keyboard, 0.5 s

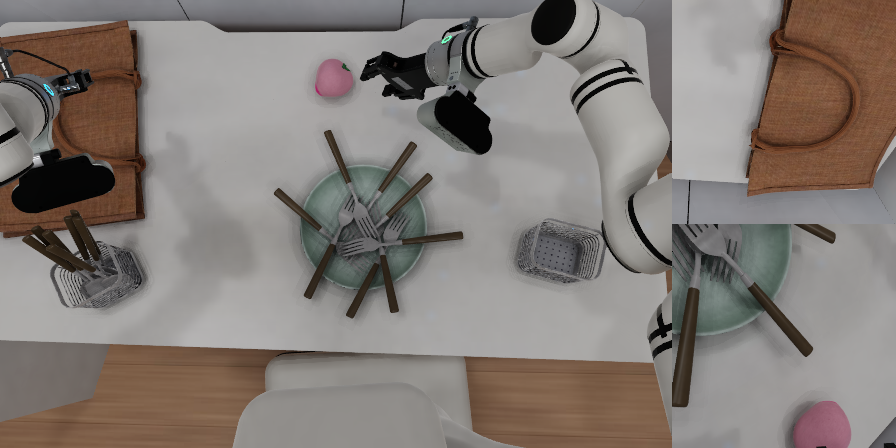R 18 735 352, -58 78 24, -73 -62 28, 41. L -407 616 307, -34 78 53, -93 -20 -31, 61. Camera 889, -6 98 18, 100 6 0

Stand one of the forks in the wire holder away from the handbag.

R> a15 f16 s24 i11 q15 l10 x1 L> d5 r3 w26 e8 l1
